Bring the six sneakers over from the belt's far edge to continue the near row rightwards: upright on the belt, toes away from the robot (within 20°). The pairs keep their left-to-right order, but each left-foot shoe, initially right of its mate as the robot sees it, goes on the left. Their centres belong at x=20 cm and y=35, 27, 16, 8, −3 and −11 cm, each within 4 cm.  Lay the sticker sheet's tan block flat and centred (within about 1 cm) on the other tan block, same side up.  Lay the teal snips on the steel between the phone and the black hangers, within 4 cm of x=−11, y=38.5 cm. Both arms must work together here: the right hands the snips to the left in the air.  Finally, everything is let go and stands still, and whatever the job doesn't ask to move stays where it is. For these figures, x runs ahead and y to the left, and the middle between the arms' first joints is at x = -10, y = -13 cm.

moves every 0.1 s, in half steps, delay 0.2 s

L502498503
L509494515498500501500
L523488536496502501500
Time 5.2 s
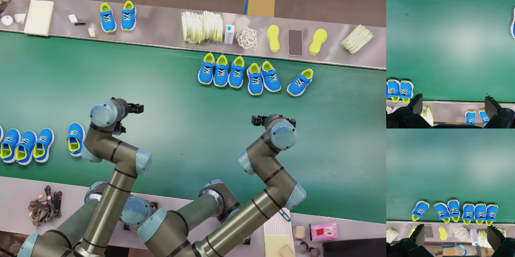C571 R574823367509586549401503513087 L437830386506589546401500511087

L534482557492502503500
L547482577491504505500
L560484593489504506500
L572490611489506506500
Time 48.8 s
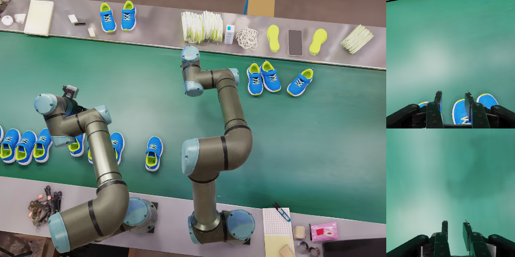C571 R505909438501600495465495406024 L381875400513594531592500462035

R677512590501584502500
R674514577501580502500
R666514563501576502500
R655512549500568503500
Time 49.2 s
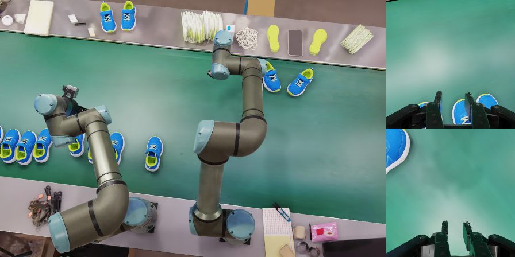C571 R541911459497600497417496444024 L381875400513594531592500462035

R638512537500560503500
R621512528500550503500
R599512519500540500500
R574510513500530500500
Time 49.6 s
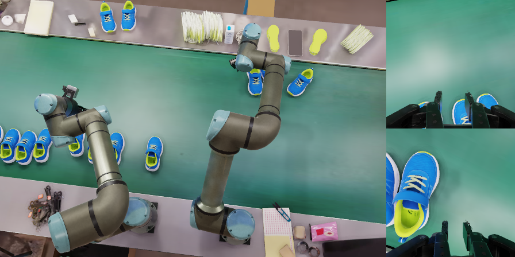C571 R567912467495600499402495481024 L381875400513594531592500462035

R545506506500518500500
R521504501498508501500
R506504498
R500504500
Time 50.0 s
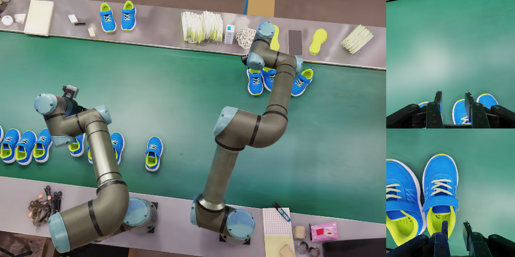C571 R576913468495600500400495494024 L381875400513594531592500462035

R502504499
R502504499
R502504499
R502504499
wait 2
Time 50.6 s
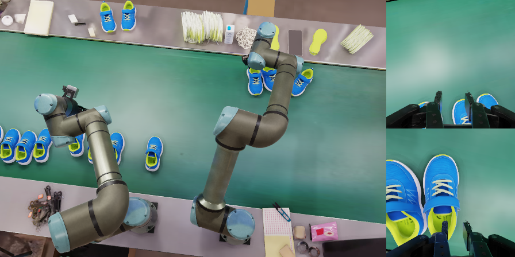C571 R576913468494600499400494494024 L381875400513594531592500462035

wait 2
R500512500
R500524500
R500534500
R500530500
R500522500
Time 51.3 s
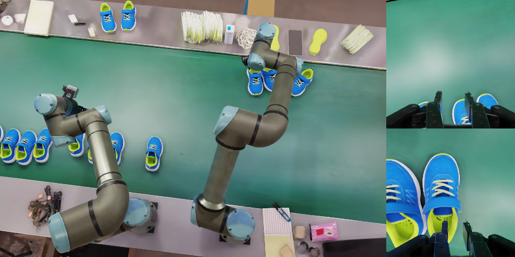C571 R577917468494600499400494494024 L381875400513594531592500462035

R498514501
R498512501
R498512501
R499512498
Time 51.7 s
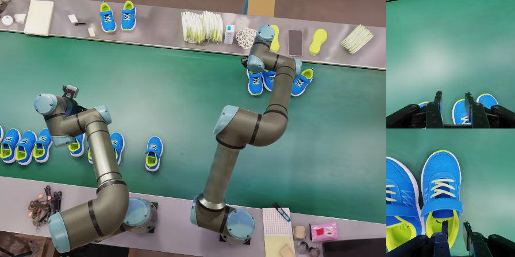C571 R577920468494600499400494494024 L381875400513594531592500462035

R499512498
R497520500
R498526501
R497528500
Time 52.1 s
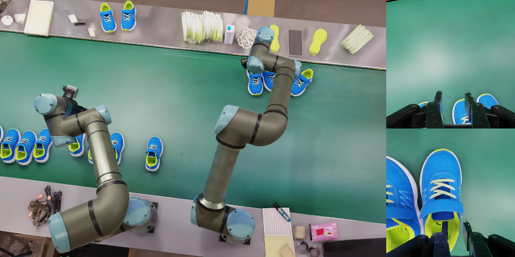C571 R577922468494600499400494494024 L381875400513594531592500462035

R497522500
R497520500
R496512501502500499476
R496506501502500499476
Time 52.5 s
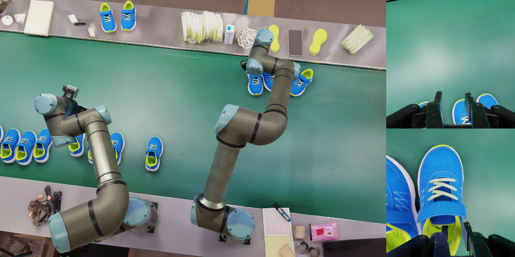C571 R577926468494600499400494494024 L381875400513594531592500462035

R497500500502500499477
R500494500500500500492
R500482500500498500492
R501470502500498500492
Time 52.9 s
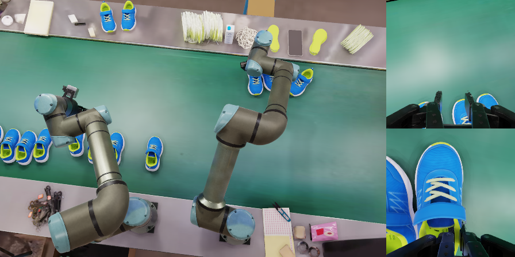C571 R576928468495600500400495494008 L381875400513594531592500462035

R500462503
R500462503
R501462502
R500464503
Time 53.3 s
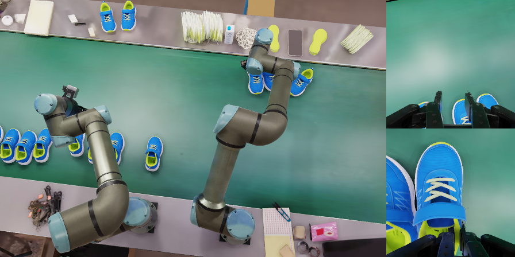C571 R576923468494600499400494494008 L381875400513594531592500462035

R500476503
R500488503
R501496502
R501496502
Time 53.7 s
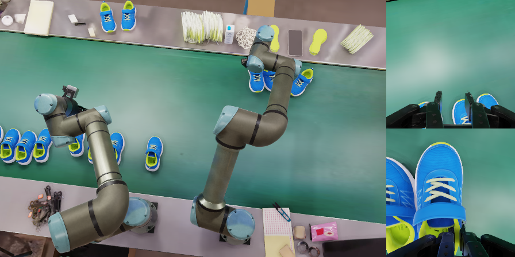C571 R576919468494600499400494494008 L381875400513594531592500462035

R501496502
hold
hold
R493498501
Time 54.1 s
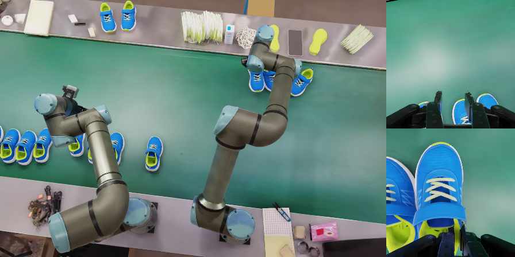C571 R576919468495600500400495494008 L381875400513594531592500462035

R476498498500492500492
R445496495500480500492
R416494490500466500492
R388492483502456499492
R368490476502446499492
R346490465502436499492
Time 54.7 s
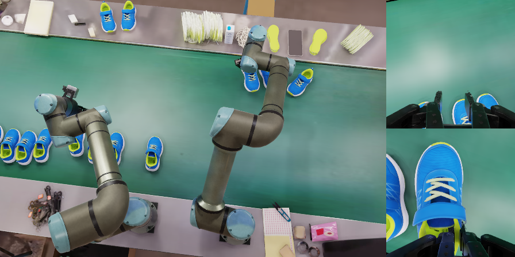C571 R563917467495600499403495476008 L381875400513594531592500462035

R330488455500428500492
R318488442500422497492
R308488429500418497492
R303488413500412497492
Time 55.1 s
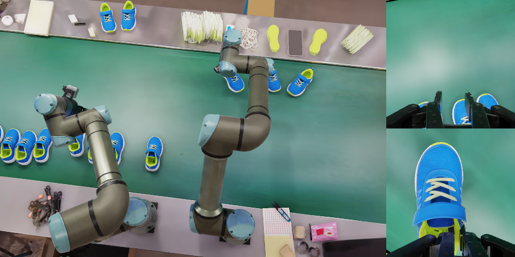C571 R533915460496600498422496437008 L381875400513594531592500462035

R303488397500408500492
R307488382500404500492
R315490370500404500492
R324490358499402498492
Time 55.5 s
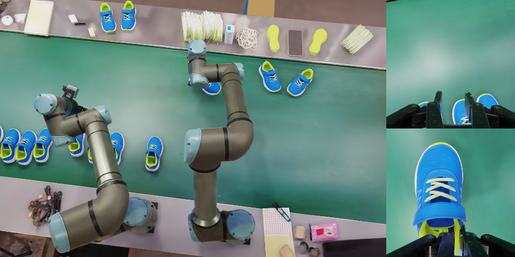C571 R502913445498600497462497408008 L381875400513594531592500462035

R338492350499402498492
R349494342499402498492
R366496338500406500492
R381496337499410498492
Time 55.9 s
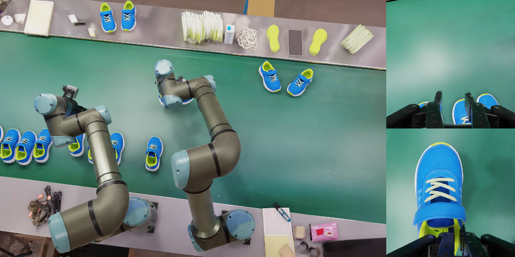C571 R466911416501600496530496405008 L381875400513594531592500462035

R399498341499414498492
R414500347499418498492
R433502355500424500492
R445502368499430498492
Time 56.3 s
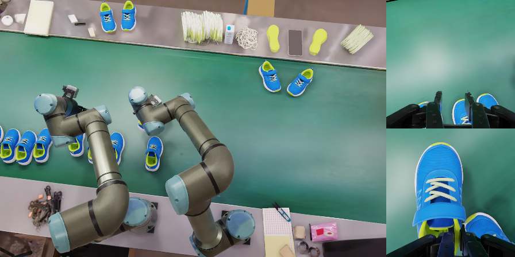C571 R448910390503600497572496430008 L381875400513594531592500462035

R456502382499438498492
R467502399499448498492
R479502418500458500492
R486502440499470498492
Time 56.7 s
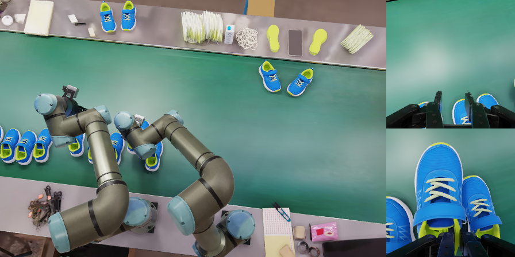C571 R437910364505600498596495471008 L381875400513594531592500462035

R492502463499482498492
R498502484499492498492
R501502494
hold
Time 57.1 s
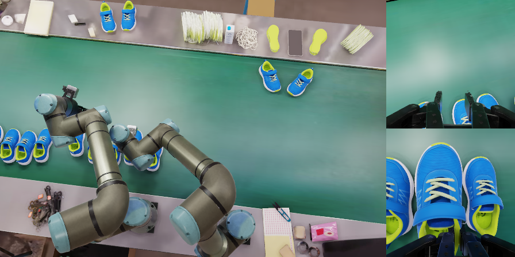C571 R435910357505600499599494484008 L381875400513594531592500462035

hold
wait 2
R500514500
R500526500
R502536499
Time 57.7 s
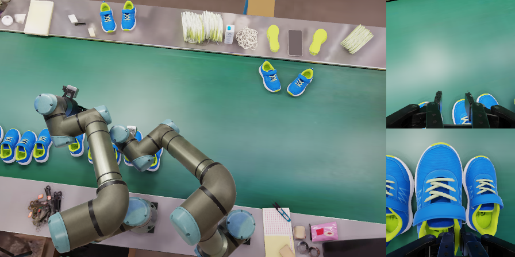C571 R435910356505600499599494485008 L381875400513594531592500462035

R502536499
R502532499
R502532499
R502534499
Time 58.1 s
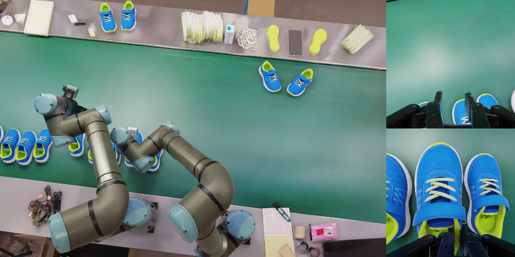C571 R435916356505600499599495485008 L381875400513594531592500462035

R502536499
R502538499
R502532499
R502526499
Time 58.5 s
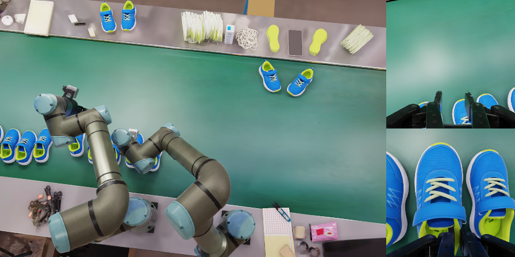C571 R436922356505600499599495485008 L381875400513594531592500462035

R500518500
R502516499
R500514500
R502510499500502500516
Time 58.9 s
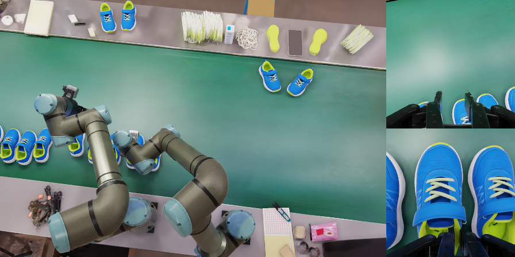C571 R436925356505600499599495485008 L381875400513594531592500462035

R500506500500502500516
R502502499500500500516
R500500500500500500506
R500490500
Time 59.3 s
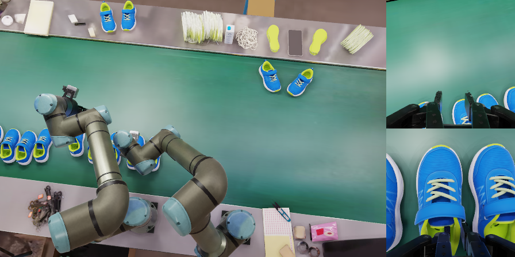C571 R436926356505600499599495484021 L381875400513594531592500462035

R500478500
R498466501
R497464502
R497470502
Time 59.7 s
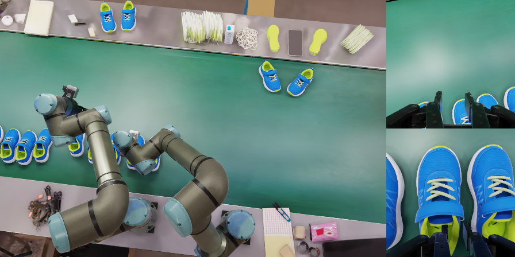C571 R436923356505600499599495484024 L381875400513594531592500462035

R498470501
R498470501
R496464501
R496466501
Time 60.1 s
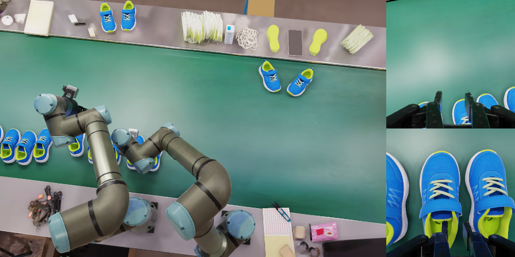C571 R436918356505600499599495484024 L381875400513594531592500462035

R496470501
R498484501
R498494501
hold
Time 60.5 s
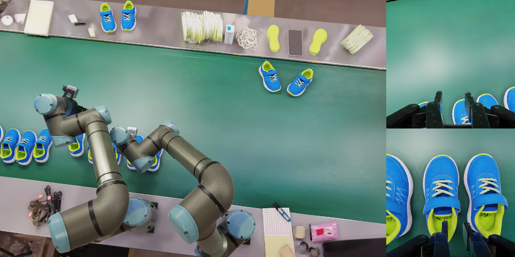C571 R435913356505600499599495484024 L381875400513594531592500462035

hold
R502498509500502500500
R505498529500512500500
R515496562500526500500
R527498596498542501500
R540496626498554501500
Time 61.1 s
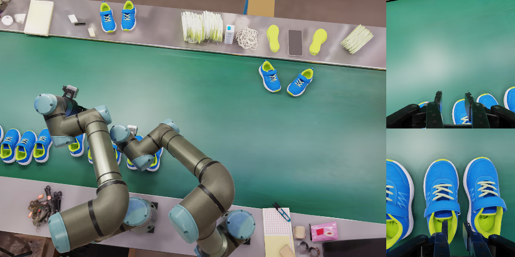C571 R436912361505600499597495478024 L381875400513594531592500462035

R557498651498566501500
R576496672497576500500
R599498689496586501500
R623498701496592501500
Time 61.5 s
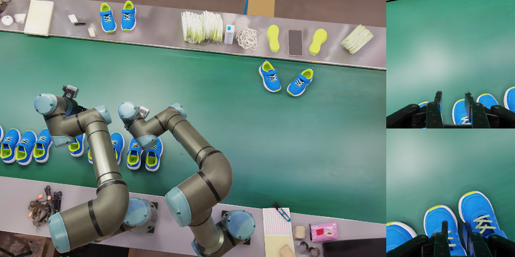C571 R443911383504600497585495447024 L381875400513594531592500462035

R653500706497600502500
R680502702496602501500
R704504693496606501500
R727506681496606501500
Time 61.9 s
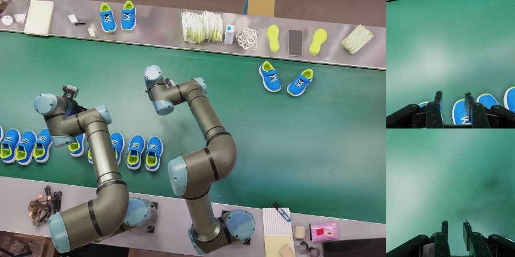C571 R471909424499600494533495406024 L381875400513594531592500462035

R745508662496608501500
R759510640494604502500
R763512617494602502500
R765512593494596502500
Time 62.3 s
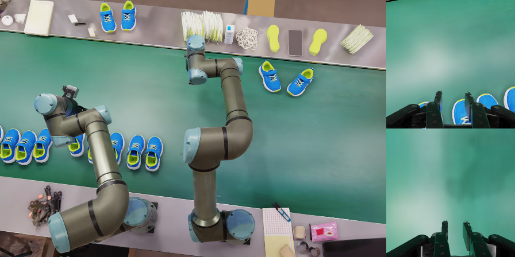C571 R514910454494600493467492406024 L381875400513594531592500462035

R755514567494592502500
R741514546494584502500
R717514528494576502500
R691514514494564502500
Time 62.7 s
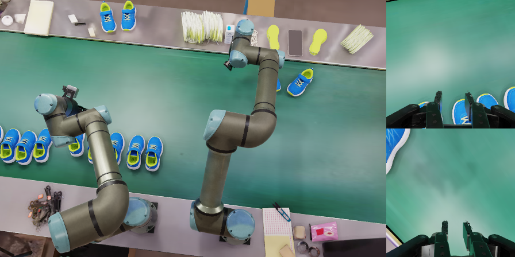C571 R556911468490599495424489435024 L381875400513594531592500462035

R655514504497550502500
R614512497498538501500
R569508497498524501500
R530506499498510501500
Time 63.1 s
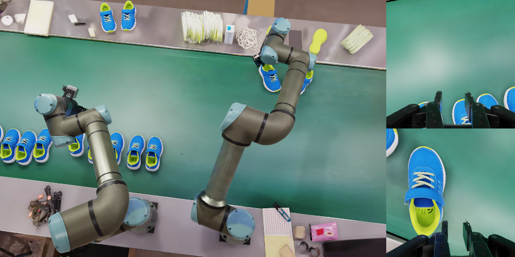C571 R592913470487599497405487472024 L381875400513594531592500462035

R507506499
R502506499
R502506499
R502506499
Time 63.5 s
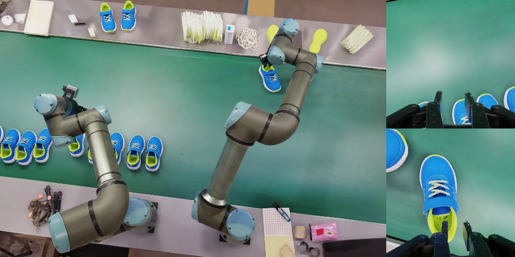C571 R595913470487599497404487476024 L381875400513594531592500462035

R500504500
hold
hold
hold
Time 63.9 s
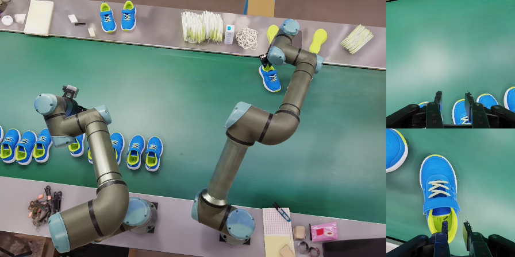C571 R595914470487599497404486476024 L381875400513594531592500462035

hold
R499512498
R497524500500502500500
R497534500
R497526500
R496518498
R494512499
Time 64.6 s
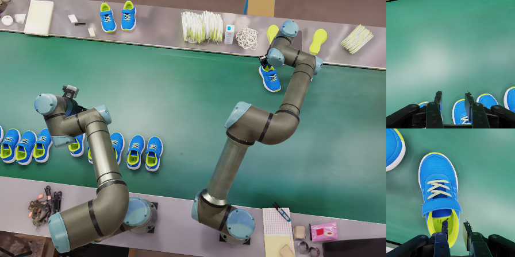C571 R595917470487599497404486477024 L381875400513594531592500462035

R494514499
R496514501
R496514498
R496514498
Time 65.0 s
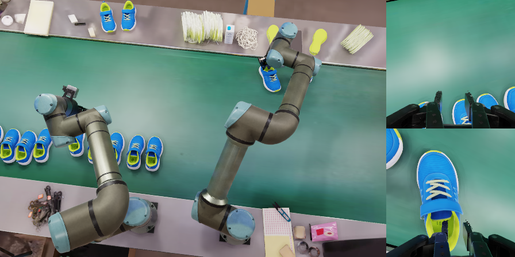C571 R595920470487599497404486477024 L381875400513594531592500462035

R496520498
R494526499
R494530499
R493524498
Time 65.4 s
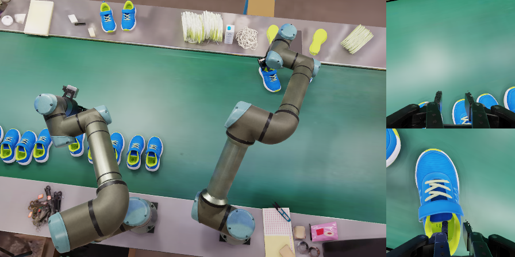C571 R595922470487599497404486477024 L381875400513594531592500462035

R494520499
R494514499500500500476
R497508500500500500476
R497502500500500500477
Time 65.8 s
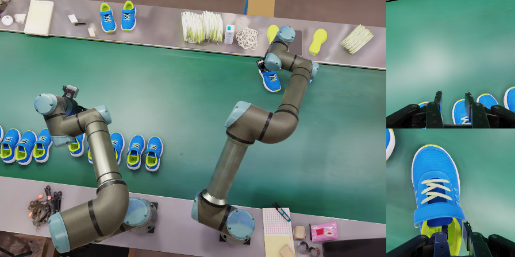C571 R594927470487599497404486477023 L381875400513594531592500462035

R497500500500500500493
R497488500500500500493
R499476498500500500493
R499464498
R502458503
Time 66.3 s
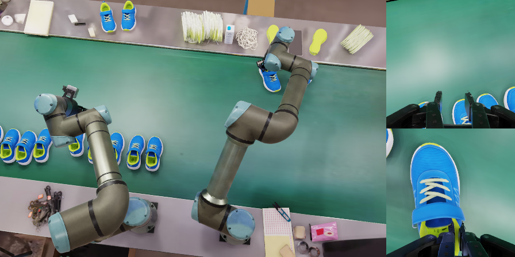C571 R594927470486599497404486477007 L381875400513594531592500462035

R502458503
R502462503
R501472502
R501484502
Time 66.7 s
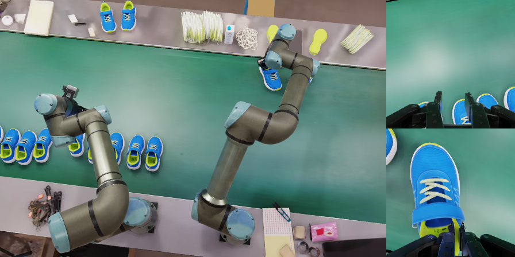C571 R593920470486599497404486477007 L381875400513594531592500462035

R501490502
R501492502
R501492502
R501494502
R501496502
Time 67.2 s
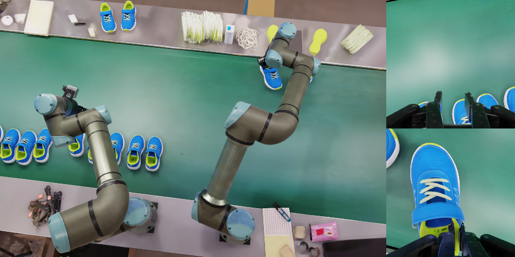C571 R593919470486599497404486477007 L381875400513594531592500462035

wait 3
R496498498
R486496495500494500493
R469494489500484500493
R449492484500474497493
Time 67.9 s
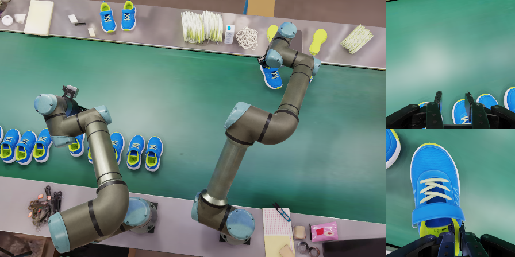C571 R593918470487599497404486476007 L381875400513594531592500462035

R433488476500466497493
R419486467502460496493
R407484459502452499493
R397482449503446498493
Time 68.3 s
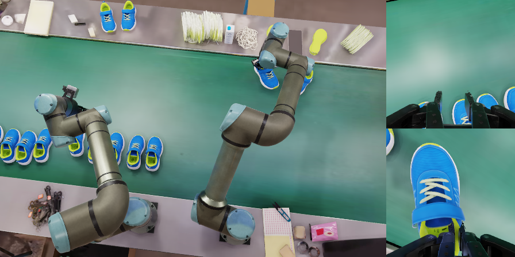C571 R582916466489599495410488458007 L381875400513594531592500462035

R389480439503438498493
R382482427503434498493
R378484415503430498493
R377486403500428497493
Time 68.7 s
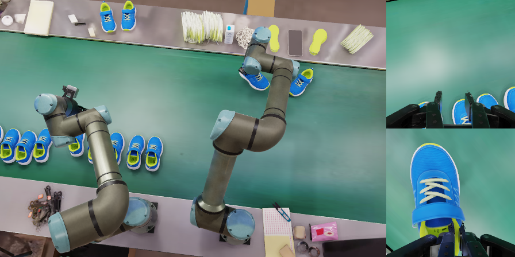C571 R563912456492600494432490428007 L381875400513594531592500462035

R378488392500424497493
R382492384500422497493
R386496373502420499493
R390500365500418497493
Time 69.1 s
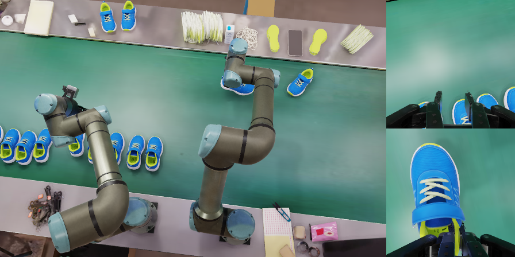C571 R540909437497600492472492404007 L381875400513594531592500462035

R398504356500418497493
R407508352499418496493
R419512347499420498493
R428514349498422497493
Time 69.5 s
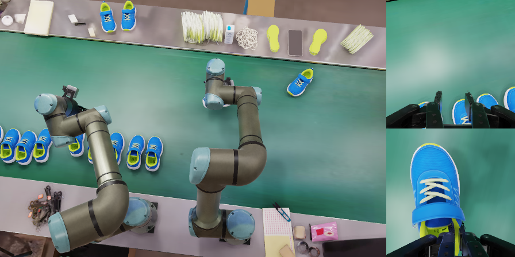C571 R523909415502600492517492402007 L381875400513594531592500462035

R439518350498424497493
R448522353498426497493
R461526358496430498493
R470526367496436498493
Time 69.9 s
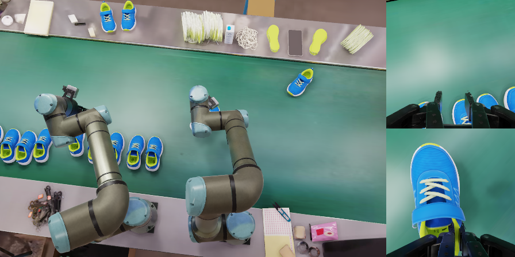C571 R509912384508600494566490426007 L381875400513594531592500462035

R478526378498442497493
R485526390498448497493
R489524402498454497493
R493522417496460498493
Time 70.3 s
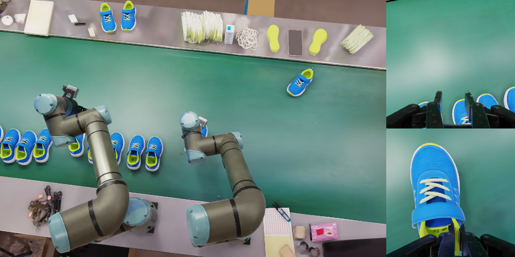C571 R505916362511599496589488456007 L381875400513594531592500462035

R497518434499468498493
R498516451499476498493
R499510470499486498493
R501506484499494498493
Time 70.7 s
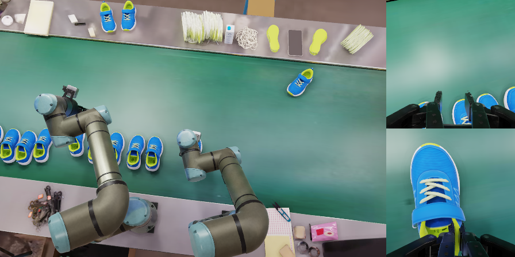C571 R504919350512599497596487474007 L381875400513594531592500462035

R502502493
R502502496
hold
hold
